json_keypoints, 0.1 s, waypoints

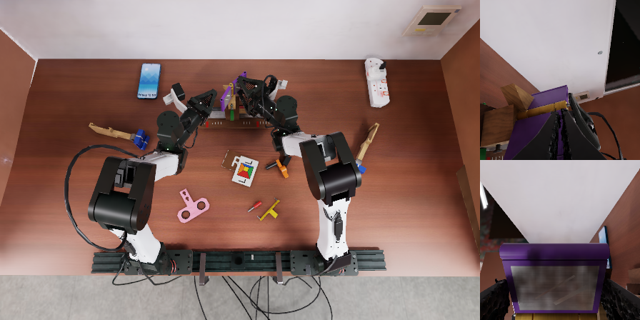R 526 2 168, 69 72 2, 2 1 -100, 64. L 479 88 201, 82 -57 0, -18 -26 95, 0. Camera 38 5 903, 31 0 -95, 0 -100 0
{"right": {"points": [443.4, -84.6, 165.5, 525.8, 1.5, 209.6, 527.1, 2.5, 126.1]}, "left": {"points": [380.1, 156.3, 200.6, 476.9, 85.4, 210.6, 480.6, 90.6, 191.7]}}

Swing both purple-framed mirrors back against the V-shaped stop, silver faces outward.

{"right": {"points": [442.6, -82.8, 166.7, 525.0, 4.0, 189.9, 525.4, 4.7, 148.1]}, "left": {"points": [361.2, 132.0, 210.4, 475.3, 94.0, 216.7, 477.9, 104.4, 199.8]}}
